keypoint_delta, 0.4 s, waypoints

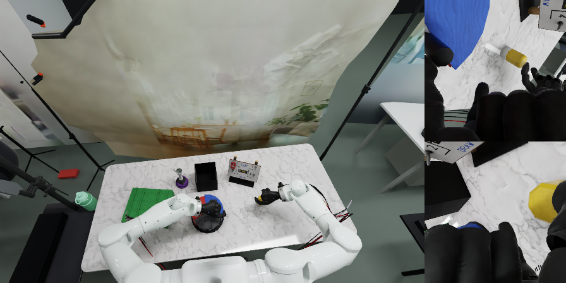R 267 1167 506, -10 91 41, 98 0 21, 62, tips -14 -100 206, -11 -178 205, -9 -122 125, 3 -126 100, 12 -120 79. L -7 1132 403, 18 95 27, 98 -20 3, 61, tips -40 102 222, -31 174 205, -22 124 120, -8 125 110, 5 126 101. Camera 1296, -2 78 62, 100 3 0

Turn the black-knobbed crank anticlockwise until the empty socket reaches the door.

R501521499496500499505500501t500500500i500500500 L499493496504498501495500501t501501500i500500500
